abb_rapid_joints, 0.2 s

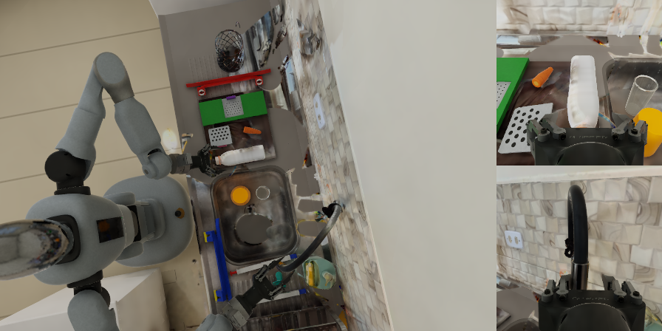R joints 18 17 -43 110 94 -27 9, 630 -223 356, 87 43 -25, 45 -90 0, 51. L joints 149 29 -86 -134 -114 -8 -66, 483 186 69, 77 0 -64, 0 -100 0, 89. Camera 537 16 1456, 3 9 -100, 98 -19 1
T_ROB_R: MoveAbsJ [18.0,17.1,-42.9,110.1,94.4,-27.1,9.4], vmax, fine, tool0;
T_ROB_R: g_MoveTo 50.9;
T_ROB_L: MoveAbsJ [149.0,28.5,-85.9,-133.6,-114.4,-7.7,-66.1], vmax, fine, tool0;
T_ROB_L: g_MoveTo 89.4;

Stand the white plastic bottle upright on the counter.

T_ROB_R: MoveAbsJ [18.0,17.1,-43.0,108.7,94.0,-27.2,9.0], vmax, fine, tool0;
T_ROB_R: g_MoveTo 50.1;
T_ROB_L: g_MoveTo 88.1;
